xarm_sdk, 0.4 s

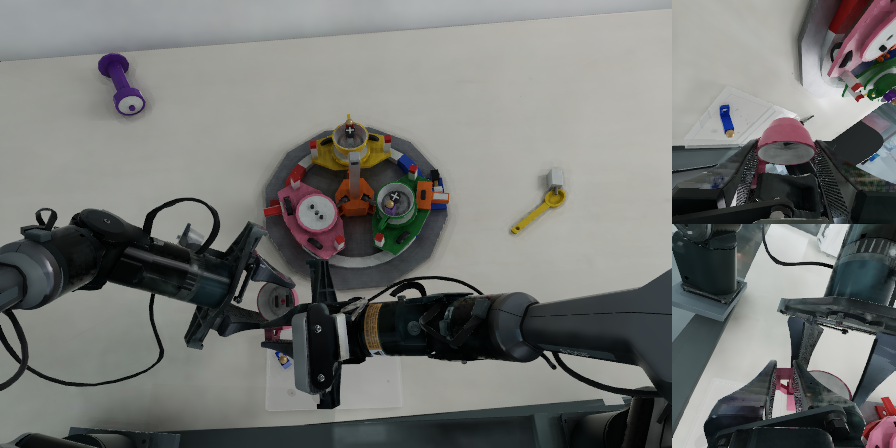R 140 93 114, 11 88 -45, 95 3 30, 16. L 185 96 104, -7 -70 -71, 69 -55 47, 55. Camera 2 0 695, 43 2 -90, -4 -100 -4
right.set_servo_cartesian([139.6, 92.8, 113.9, 146.1, -56.9, 121.4])
right.set_gripper_position(139)
left.set_servo_cartesian([184.5, 96.4, 103.7, 146.3, 31.2, 32.4])
left.set_gripper_position(470)

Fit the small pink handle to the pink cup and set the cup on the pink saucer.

right.set_servo_cartesian([140.4, 93.0, 113.4, 146.4, -57.1, 120.8])
right.set_gripper_position(0)
left.set_servo_cartesian([184.7, 96.2, 103.9, 146.3, 31.2, 32.4])
left.set_gripper_position(125)
